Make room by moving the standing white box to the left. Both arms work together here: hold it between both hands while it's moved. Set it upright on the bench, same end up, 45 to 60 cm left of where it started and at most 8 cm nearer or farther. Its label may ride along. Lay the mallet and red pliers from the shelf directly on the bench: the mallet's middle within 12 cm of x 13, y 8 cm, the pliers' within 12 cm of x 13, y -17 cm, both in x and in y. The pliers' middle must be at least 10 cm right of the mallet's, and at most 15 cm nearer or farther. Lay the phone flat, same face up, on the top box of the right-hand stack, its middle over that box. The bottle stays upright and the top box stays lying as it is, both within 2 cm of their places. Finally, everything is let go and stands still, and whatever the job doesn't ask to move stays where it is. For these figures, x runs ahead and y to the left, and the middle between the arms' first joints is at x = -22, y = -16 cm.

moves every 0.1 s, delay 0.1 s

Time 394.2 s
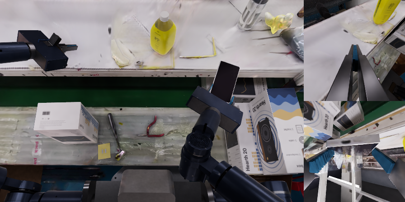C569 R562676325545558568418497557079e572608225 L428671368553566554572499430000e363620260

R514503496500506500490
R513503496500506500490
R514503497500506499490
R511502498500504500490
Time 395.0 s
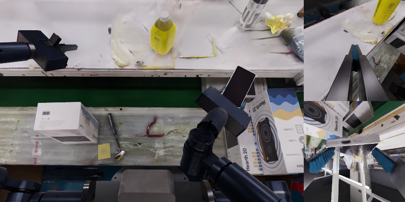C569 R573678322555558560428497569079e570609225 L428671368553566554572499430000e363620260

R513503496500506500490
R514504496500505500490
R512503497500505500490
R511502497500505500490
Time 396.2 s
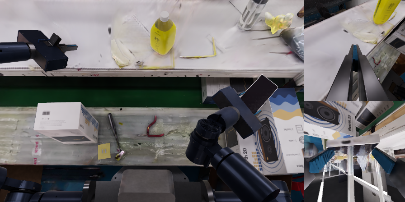C569 R589682317568558545447497585079e569609229 L428671368553566554572499430000e363620260

R513504496500505500490
R513504496500506500490
R514504496500506500490
R514504496500505500490
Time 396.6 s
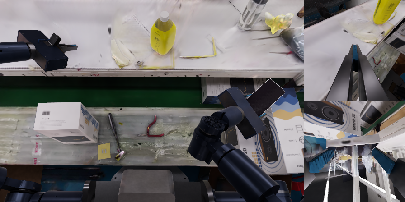C569 R595683316571558539454497589079e569610230 L428671368553566554572499430000e363620260

R512503496500505500490
R512503496500505500490
R513504496500506499490
R512504496500506500490
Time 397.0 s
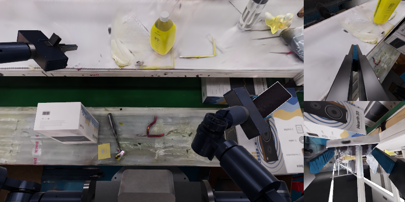C569 R600685314574558533461497592079e569610232 L428671368553566554572499430000e363620260

R513504496500505500490
R514503496500506500490
R513503496500506500490
R511504496500505500490
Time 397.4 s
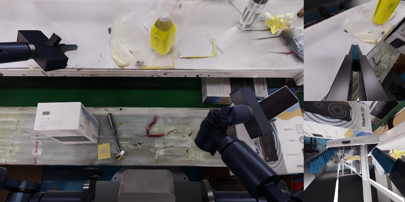C569 R606686312577558526470497595079e569610235 L428671368553566554572499430000e363620260

R512504496500505500490
R513504496500505500490
R513504496500506500490
R513503496500506500490
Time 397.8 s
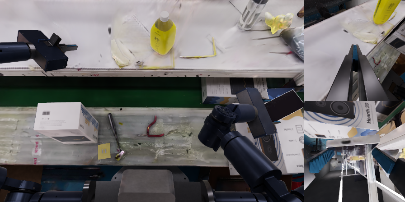C569 R611688310579558521476497597079e569610237 L428671368553566554572499430000e363620260

R514503496500506500490
R513504496500505500490
R511504496500505500490
R512504496500505500490
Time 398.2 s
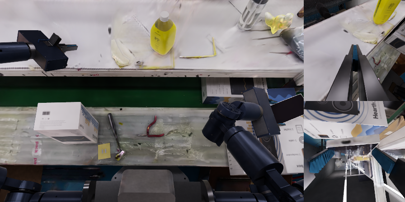C569 R616689309580558514485497599079e570610240 L428671368553566554572499430000e363620260

R513505496500505500490
R513505496500506500490
R512505496500505500490
R512505497500505500490
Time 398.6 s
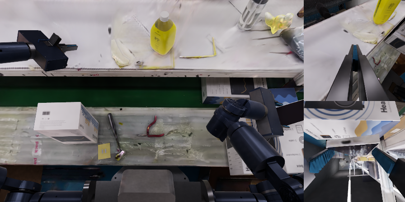C569 R622691307581558508492497600079e571611244 L428671368553566554572499430000e363620260

R511504497500505500490
R509504497500504500490
R507506498
R505507498500502500490
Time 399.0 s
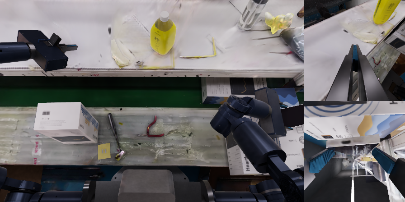C569 R626693306581558503499497600079e571611247 L428671368553566554572499430000e363620260

R504507499500502500490
R504507499500502500490
R504506499
R503505499500502500490
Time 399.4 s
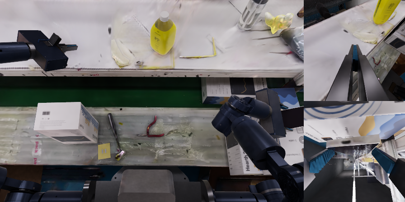C569 R628696305581558501501497600079e571612249 L428671368553566554572499430000e363620260

R503505499
R503504499
R501504500
R500504500
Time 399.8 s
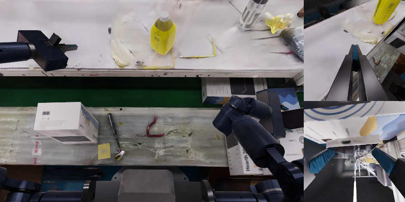C569 R629698305581558500503497600079e571612251 L428671368553566554572499430000e363620260

R500504500
R500503500
R500503500
R501503500
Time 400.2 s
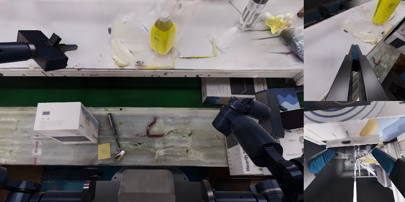C569 R629700305581558500503497600079e571613251 L428671368553566554572499430000e363620260

R501502500
R500502500
R500503500
R500502500
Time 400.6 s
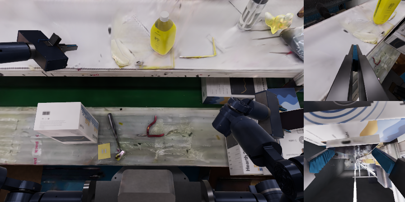C569 R629701305581558500503497600079e571613252 L428671368553566554572499430000e363620260

R500502500
R500502500
R500502500
R500502500
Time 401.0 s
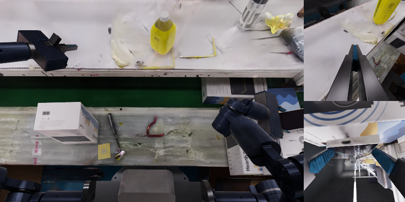C569 R629702305581558500503497600079e570613252 L428671368553566554572499430000e363620260

R501503500
R501503500
hold
hold
